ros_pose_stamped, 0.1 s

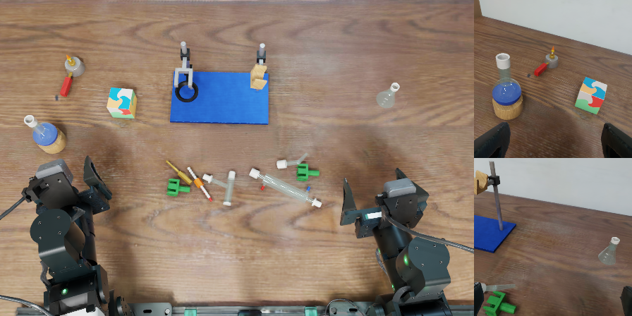R 238 -214 176, 96 15 -21, 17 -98 8, 92. L 265 324 167, 92 26 -28, 30 -95 12, 62. Camera 31 33 906, 32 -1 -95, -1 -100 1
right_pose: {position: {x: 0.2381, y: -0.2142, z: 0.1765}, orientation: {x: -0.774, y: -0.093, z: -0.626, w: 0.023}}
right_gripper: {position: 0.0920}
left_pose: {position: {x: 0.2651, y: 0.3238, z: 0.1670}, orientation: {x: -0.785, y: -0.160, z: -0.597, w: 0.043}}
left_gripper: {position: 0.0623}

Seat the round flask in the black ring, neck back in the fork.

right_pose: {position: {x: 0.2364, y: -0.2081, z: 0.1856}, orientation: {x: -0.790, y: -0.043, z: -0.607, w: 0.071}}
left_pose: {position: {x: 0.2910, y: 0.3541, z: 0.1734}, orientation: {x: -0.805, y: -0.154, z: -0.569, w: 0.074}}
left_gripper: {position: 0.0457}
